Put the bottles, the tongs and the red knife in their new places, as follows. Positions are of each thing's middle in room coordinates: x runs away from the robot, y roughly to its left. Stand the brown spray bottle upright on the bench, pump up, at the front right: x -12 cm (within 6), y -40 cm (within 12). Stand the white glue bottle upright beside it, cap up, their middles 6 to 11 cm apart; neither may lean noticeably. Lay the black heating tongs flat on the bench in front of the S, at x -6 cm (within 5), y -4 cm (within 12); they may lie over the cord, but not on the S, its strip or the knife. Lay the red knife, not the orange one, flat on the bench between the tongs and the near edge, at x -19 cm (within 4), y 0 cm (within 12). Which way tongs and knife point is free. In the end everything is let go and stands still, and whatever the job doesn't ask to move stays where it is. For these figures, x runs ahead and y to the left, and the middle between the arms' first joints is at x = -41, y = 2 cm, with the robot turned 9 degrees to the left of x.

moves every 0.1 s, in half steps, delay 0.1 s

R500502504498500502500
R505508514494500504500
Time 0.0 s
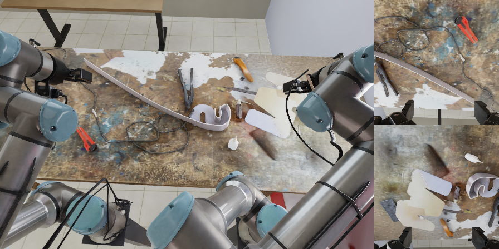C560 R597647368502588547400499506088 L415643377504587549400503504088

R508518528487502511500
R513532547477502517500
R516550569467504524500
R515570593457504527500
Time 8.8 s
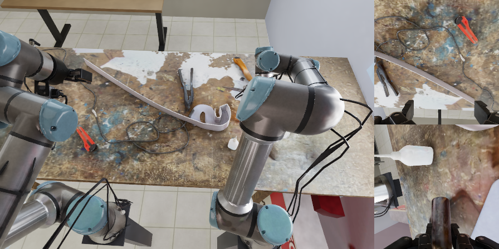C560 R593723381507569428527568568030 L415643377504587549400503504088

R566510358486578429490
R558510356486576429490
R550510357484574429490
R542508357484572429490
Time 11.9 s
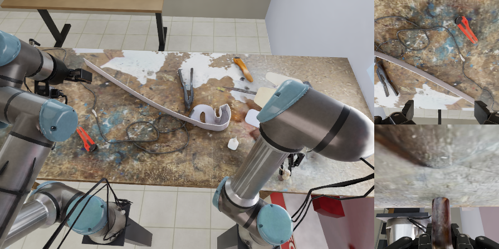C560 R607732326489551414599500488030 L415643377504587549400503504088

R498502504500500500528
R501494514500500500523
R501488524500500500507
R502482534
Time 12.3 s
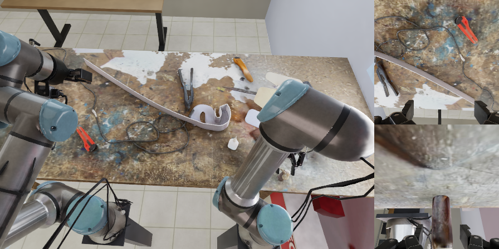C560 R607732326489551415599500488058 L415643377504587549400503504088

R504478540
R504476542
R505476544
R505476544
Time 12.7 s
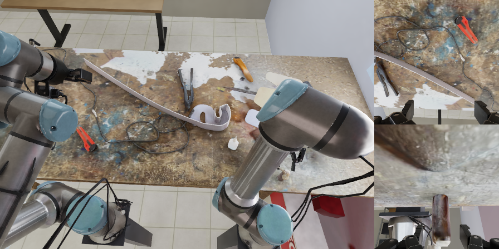C560 R608729330489551415599500488057 L415643377504587549400503504088

R502478540
R502476540
R502476540
R504474540
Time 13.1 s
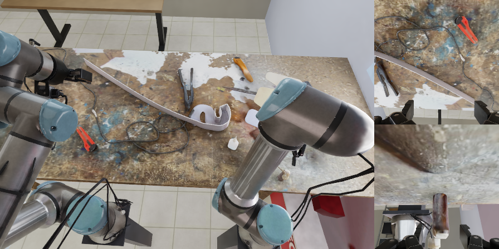C560 R608726335489551415599500488057 L415643377504587549400503504088

R504472542
R504478532
R501484524
R501492514
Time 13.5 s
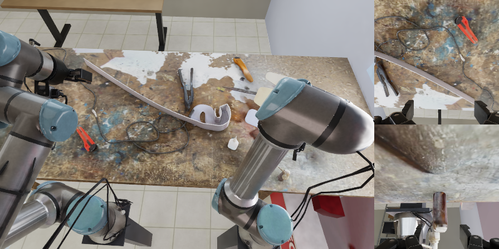C560 R609723339489551415599500488057 L415643377504587549400503504088

R500496508
R498498504
hold
hold
